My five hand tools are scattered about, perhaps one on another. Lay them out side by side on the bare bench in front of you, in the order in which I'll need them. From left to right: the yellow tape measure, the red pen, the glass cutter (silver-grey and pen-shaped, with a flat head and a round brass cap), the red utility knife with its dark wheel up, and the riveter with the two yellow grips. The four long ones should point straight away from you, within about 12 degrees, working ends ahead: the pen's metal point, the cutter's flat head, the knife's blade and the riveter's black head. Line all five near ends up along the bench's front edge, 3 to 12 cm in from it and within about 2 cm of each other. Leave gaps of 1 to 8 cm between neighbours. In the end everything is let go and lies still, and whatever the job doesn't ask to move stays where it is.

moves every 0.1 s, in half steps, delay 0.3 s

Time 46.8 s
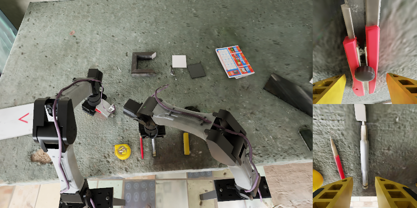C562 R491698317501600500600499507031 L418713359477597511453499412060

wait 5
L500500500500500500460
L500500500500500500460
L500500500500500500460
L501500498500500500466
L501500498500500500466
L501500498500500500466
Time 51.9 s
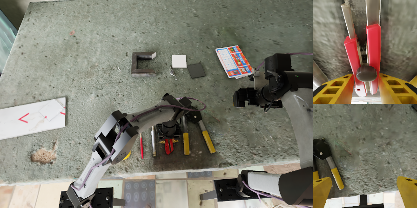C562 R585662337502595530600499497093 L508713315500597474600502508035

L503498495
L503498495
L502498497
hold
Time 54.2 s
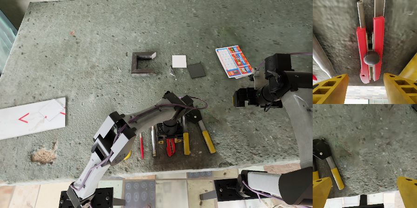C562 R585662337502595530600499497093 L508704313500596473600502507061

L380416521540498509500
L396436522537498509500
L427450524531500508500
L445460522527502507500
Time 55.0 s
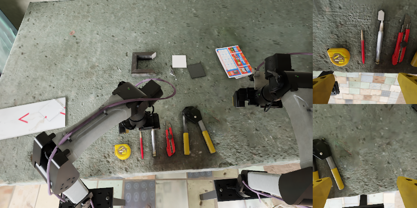C562 R585662337502595530600499497093 L479675316499600501599500512093

L496486509510502500500
L497486510511500498500
L499486509510500497500
L500490507507500497500
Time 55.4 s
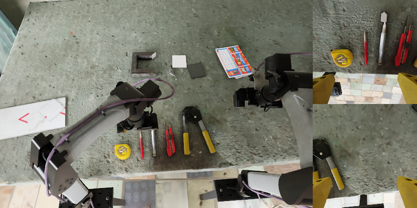C562 R585662337502595530600499497093 L478675317498600502599502511093

L501496506
hold
hold
hold
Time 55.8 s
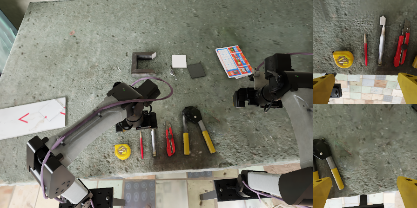C562 R585662337502595530600499497093 L477673317499600506599501511093

hold
hold
hold
hold
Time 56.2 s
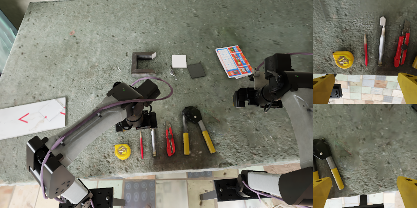C562 R585662337502595530600499497093 L477673318499600507599501511093

hold
hold
hold
hold
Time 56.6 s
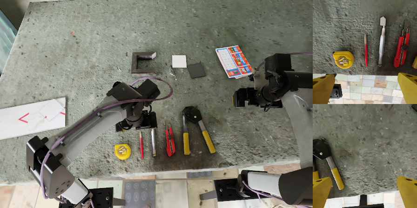C562 R585662337502595530600499497093 L477673318499600507599501511093

hold
hold
hold
hold
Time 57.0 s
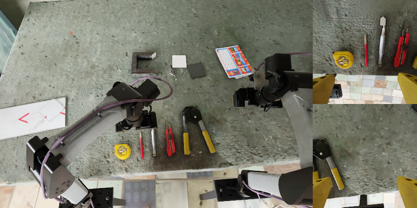C562 R585662337502595530600499497093 L477673318499600507599501511093

done
